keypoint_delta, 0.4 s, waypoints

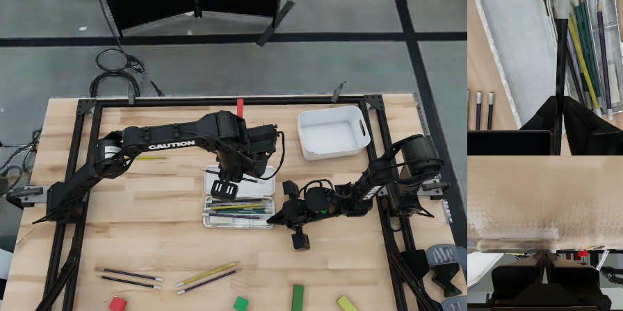R 101 1014 268, -87 49 -10, 11 0 -99, 0. L -2 903 362, 9 100 -3, -27 0 -96, 5. Camera 1035, 0 91 42, 100 1 0

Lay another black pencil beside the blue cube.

R501501500504507500504507500 L481500518503500506496500496
